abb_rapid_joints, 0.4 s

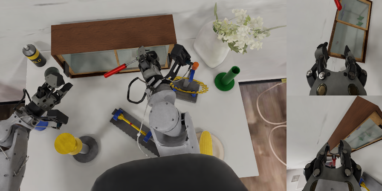R joints -74 -104 65 -114 -52 46 21, 530 -23 295, 96 18 -23, -11 -49 -86, 35. L joints 82 -53 -87 -86 129 -3 49, 488 255 207, 67 -74 5, -17 -23 -96, 51. Camera 188 12 975, 28 -3 -96, -9 -100 0
T_ROB_R: MoveAbsJ [-73.9,-104.5,65.1,-113.8,-51.6,46.3,20.7], vmax, fine, tool0;
T_ROB_R: g_MoveTo 34.5;
T_ROB_L: MoveAbsJ [81.6,-53.0,-87.1,-85.9,128.6,-3.5,48.7], vmax, fine, tool0;
T_ROB_L: g_MoveTo 50.7;

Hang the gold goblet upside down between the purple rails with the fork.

T_ROB_R: MoveAbsJ [-74.7,-106.6,63.9,-110.6,-46.9,45.5,15.6], vmax, fine, tool0;
T_ROB_R: g_MoveTo 0.0;
T_ROB_L: g_MoveTo 49.8;
